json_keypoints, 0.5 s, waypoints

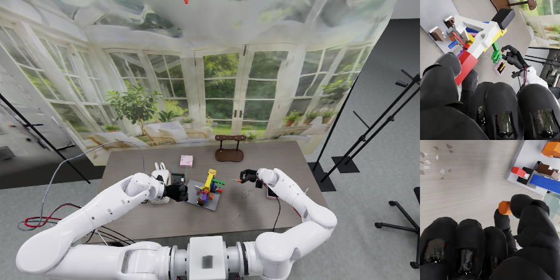R 480 -231 155, -24 81 -53, -82 13 56, 12, tips -12 -139 203, -1 -149 192, -10 -118 108, 4 -116 106, 15 -113 97. L 313 123 391, 46 3 -89, -10 -99 -9, 13, tips -8 146 195, -1 153 180, -8 128 111, 4 125 96, 20 119 86. Camera -103 -8 1268, 65 -3 -76, -5 -100 -1
{"right": {"points": [508.7, -328.5, 218.7, 493.1, -232.9, 146.1, 467.2, -229.0, 163.7], "thumb": [-12.2, -138.7, 203.2], "index": [-1.1, -149.3, 191.9], "middle": [-9.8, -117.6, 108.0], "ring": [4.2, -115.6, 106.4], "little": [15.2, -112.7, 96.6]}, "left": {"points": [258.6, 119.4, 498.1, 311.7, 107.1, 390.0, 314.9, 139.6, 392.8], "thumb": [-7.8, 146.0, 194.8], "index": [-0.8, 153.3, 180.0], "middle": [-7.9, 128.4, 111.3], "ring": [4.3, 124.9, 96.3], "little": [20.3, 118.7, 86.2]}}

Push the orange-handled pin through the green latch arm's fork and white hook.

{"right": {"points": [465.7, -338.4, 258.7, 421.7, -231.4, 225.1, 413.6, -230.9, 243.4], "thumb": [-12.3, -138.6, 203.3], "index": [-1.2, -149.5, 192.1], "middle": [-9.7, -117.6, 108.1], "ring": [4.2, -115.5, 106.5], "little": [15.1, -112.8, 96.4]}, "left": {"points": [257.5, 8.7, 440.5, 295.6, -6.4, 327.3, 301.3, 12.7, 328.4], "thumb": [-8.0, 146.1, 194.8], "index": [-0.9, 153.5, 180.1], "middle": [-8.0, 128.5, 111.1]}}
